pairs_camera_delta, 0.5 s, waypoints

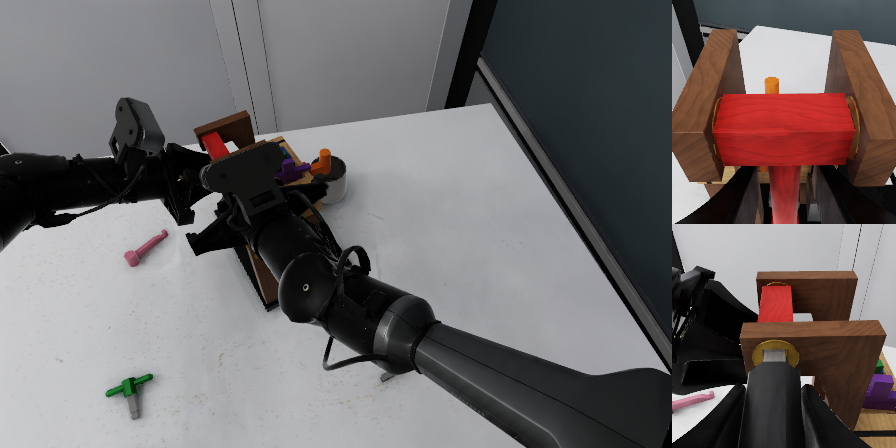R -120 -44 517, -48 -46 75, 86 -42 30, 26. L -168 -75 579, 79 -16 58, 51 70 -50, 30. Camera 646, 0 -58 -81

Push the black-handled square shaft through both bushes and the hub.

R: position x=-2 y=-3 z=+2 rotation rx=+0.3 ry=-0.1 rz=+0.0 grip=-26 | L: position x=+0 y=+0 z=+0 grip=-1
